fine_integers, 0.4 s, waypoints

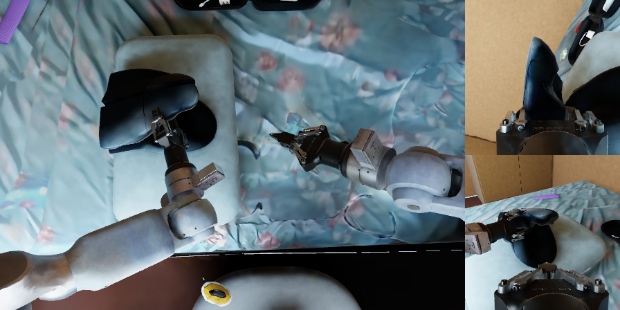R 451 37 330, 45 70 -55, 84 -54 0, 0. L 560 287 241, 94 28 -21, -8 -42 -90, 50. Camera 200 130 1092, 27 -1 -96, -3 -100 0
45093,3686,32995,-21304,-11624,-11489,0,56007,28691,24091,-17614,8388,-11726,4976

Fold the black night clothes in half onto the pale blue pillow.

45080,3691,32997,-21303,-11624,-11494,0,55939,28655,23965,-17562,8423,-11692,1359
